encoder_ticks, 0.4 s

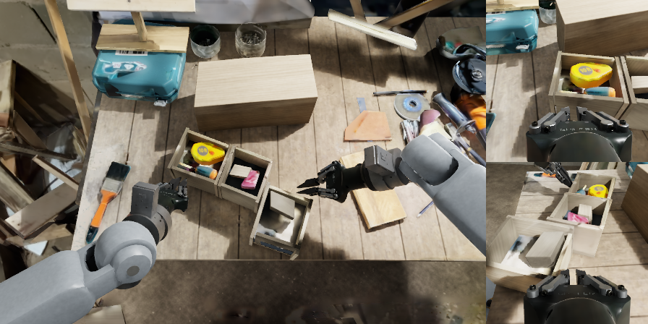R joints 15 46 -78 66 53 1 -56, 562 -145 68, 5 71 -71, 100 -7 0, 11. L joints 16 -38 44 -108 -98 26 -50, 583 141 74, 69 -15 -71, -21 -98 1, 13. Camera 295 -6 858, 39 0 -92, 1 -100 0
2221,2577,1158,2794,2655,2064,1410,11,2232,1619,2543,825,937,2338,1483,13

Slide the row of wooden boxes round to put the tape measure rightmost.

2206,2521,1185,2898,2638,2009,1469,10,2198,1616,2570,853,944,2348,1526,11
